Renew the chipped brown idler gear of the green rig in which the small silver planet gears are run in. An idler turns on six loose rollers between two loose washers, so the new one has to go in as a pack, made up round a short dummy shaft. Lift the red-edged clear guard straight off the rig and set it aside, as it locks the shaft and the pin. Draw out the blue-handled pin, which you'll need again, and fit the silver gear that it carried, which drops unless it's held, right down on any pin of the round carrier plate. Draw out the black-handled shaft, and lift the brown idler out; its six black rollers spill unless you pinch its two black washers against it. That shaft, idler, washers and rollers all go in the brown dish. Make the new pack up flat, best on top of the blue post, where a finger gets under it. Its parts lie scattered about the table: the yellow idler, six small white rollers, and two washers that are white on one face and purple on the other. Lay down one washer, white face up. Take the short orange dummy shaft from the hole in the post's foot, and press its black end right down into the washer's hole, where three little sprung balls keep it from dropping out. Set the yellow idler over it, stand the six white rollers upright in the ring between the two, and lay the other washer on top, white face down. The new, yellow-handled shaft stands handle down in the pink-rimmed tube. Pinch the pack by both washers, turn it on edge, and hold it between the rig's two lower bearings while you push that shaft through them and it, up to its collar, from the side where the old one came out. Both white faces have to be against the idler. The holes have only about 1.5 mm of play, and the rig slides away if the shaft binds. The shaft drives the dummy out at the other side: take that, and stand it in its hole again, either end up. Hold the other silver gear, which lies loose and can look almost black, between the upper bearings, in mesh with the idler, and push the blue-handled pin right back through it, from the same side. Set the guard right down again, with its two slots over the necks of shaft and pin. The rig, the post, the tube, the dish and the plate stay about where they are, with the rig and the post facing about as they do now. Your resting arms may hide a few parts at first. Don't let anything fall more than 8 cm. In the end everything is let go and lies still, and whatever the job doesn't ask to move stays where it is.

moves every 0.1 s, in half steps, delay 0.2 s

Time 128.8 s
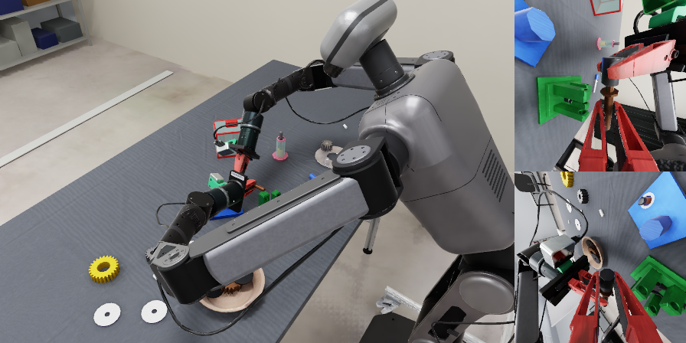C539 R486689477475563427539576552019 L496690471554534577519406528011

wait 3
R500500500500500500514
R500500500500500500514
R500500500500500500511
hold
hold
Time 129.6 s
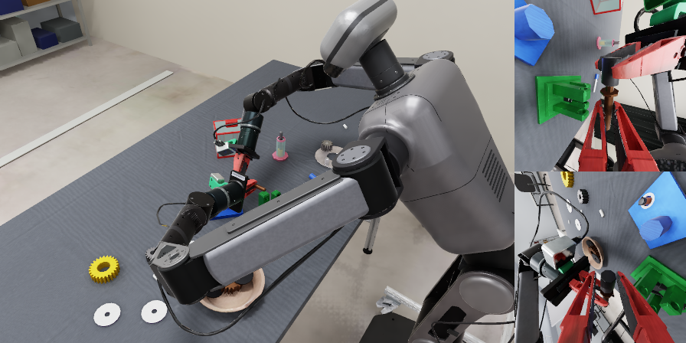C539 R485689477475563427539576552031 L497690471555534577519406528011

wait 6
R506488517
R517460548
R519450564
R507468548
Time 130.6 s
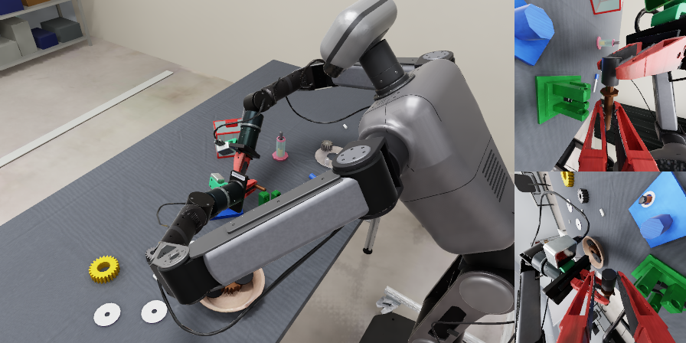C539 R487686479476562426539576551031 L497690471555534577519406528011

R504492518
R504502500
R504502498
R504502498
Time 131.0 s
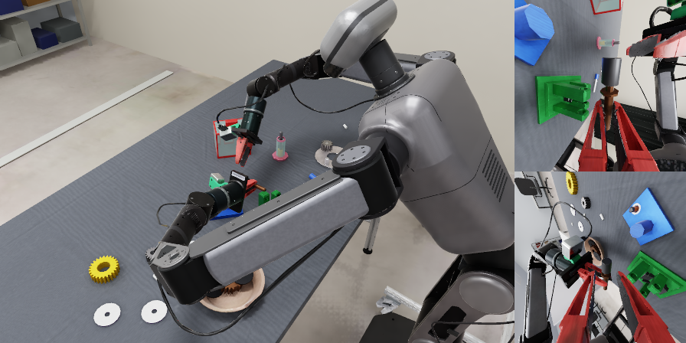C539 R487681486474563427539576552031 L497690471555534577519406528011

R504504500
R504502500
hold
hold
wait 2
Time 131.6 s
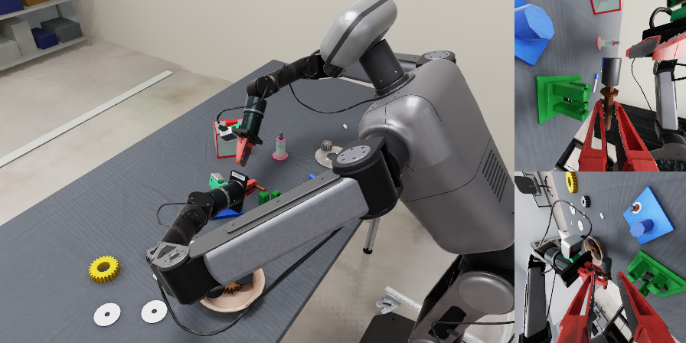C539 R488681485474563427539576552031 L497690471555534577519406528011

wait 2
L501502494501504506490
L505506475506516521490
L509510449512530541490
L506518423516542559490
L498526402520550572490
L486532389519558580490
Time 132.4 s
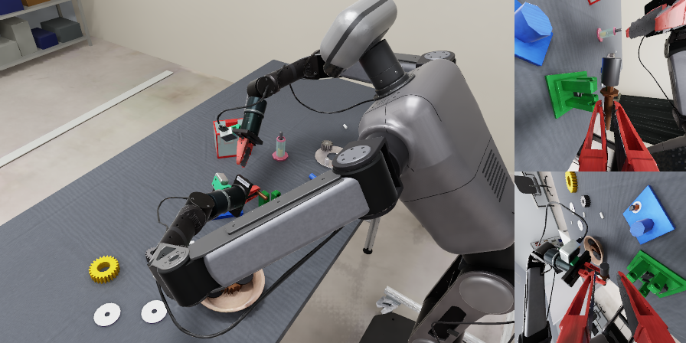C539 R488682485474563427539576552031 L499693462559543568548413513011

L473538378515562583490
L457536378511564583490
L447532381504562578490
L440524392501558570490
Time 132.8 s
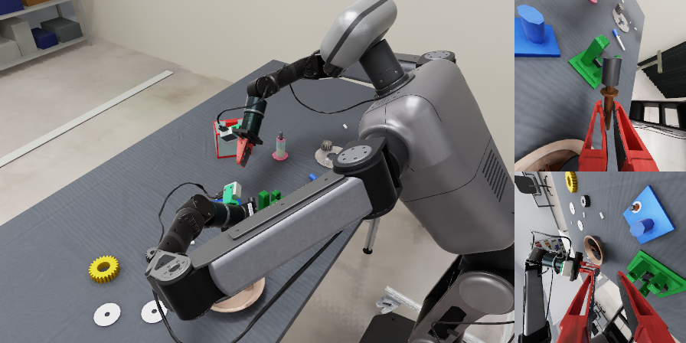C539 R488682485474563427539576552031 L496702439553571548585456471011

L442516410498548559490
L452508431496534543490
L472500459497522524490
L486496483499508510490
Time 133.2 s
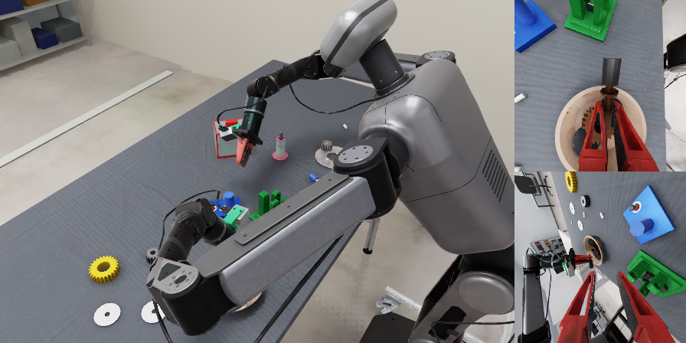C539 R488682485474563427539576552031 L486706422535588532581489443011

L496496496
hold
hold
hold
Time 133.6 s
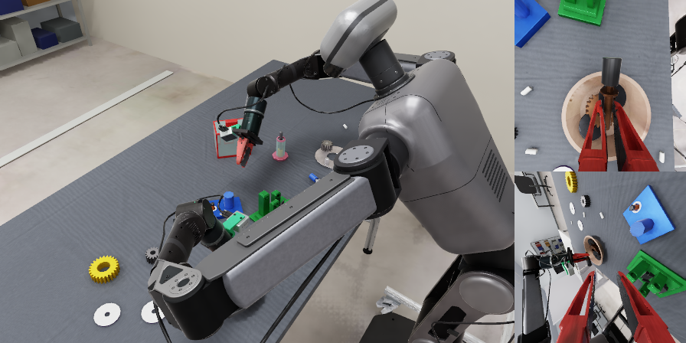C539 R488682485474563427539576552031 L484706418530591529578494438011

hold
L499504492499510506490
L497516468494534521490
L493528438487562534490
L490530423480576540490
L484524423478576541490
